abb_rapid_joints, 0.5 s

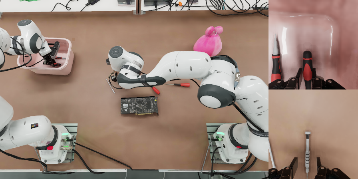R joints 51 54 13 -73 -14 125 46, 366 122 41, -1 -1 -100, 37 -93 0, 39. L joints 15 24 -5 -126 7 141 98, 498 622 35, -17 1 -99, -98 8 17, 20. Camera -44 38 1051, 32 1 -95, 0 -100 -1
T_ROB_R: MoveAbsJ [50.9,54.0,13.3,-72.7,-14.4,125.3,45.5], vmax, fine, tool0;
T_ROB_R: g_MoveTo 38.6;
T_ROB_L: MoveAbsJ [14.7,24.3,-5.1,-125.7,7.1,141.2,97.9], vmax, fine, tool0;
T_ROB_L: g_MoveTo 19.5;

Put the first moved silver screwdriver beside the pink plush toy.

T_ROB_R: MoveAbsJ [51.5,57.3,12.4,-71.1,-15.1,127.8,46.4], vmax, fine, tool0;
T_ROB_L: MoveAbsJ [14.8,23.6,-5.2,-125.8,7.1,140.6,98.1], vmax, fine, tool0;
T_ROB_L: g_MoveTo 34.3;
